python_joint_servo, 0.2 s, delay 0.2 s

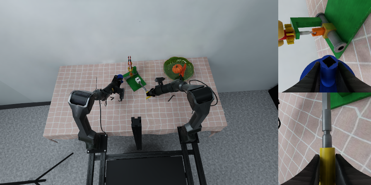R joints 11 98 -41 76 43 -69, 279 -84 79, 14 70 -70, 39 -68 -62, 19. L joints -17 108 -38 23 -37 74, 403 115 89, 75 -45 -48, -42 23 -88, 18. Camera -187 8 1011, 46 -2 -89, -8 -100 -2
right.servo_j([0.199, 1.714, -0.714, 1.322, 0.746, -1.212])
right.gripper.move(0.019)
left.servo_j([-0.301, 1.878, -0.671, 0.397, -0.650, 1.288])
left.gripper.move(0.018)

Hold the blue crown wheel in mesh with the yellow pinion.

right.gripper.move(0.000)
left.servo_j([-0.431, 1.925, -0.748, 0.273, -0.573, 1.593])
left.gripper.move(0.000)
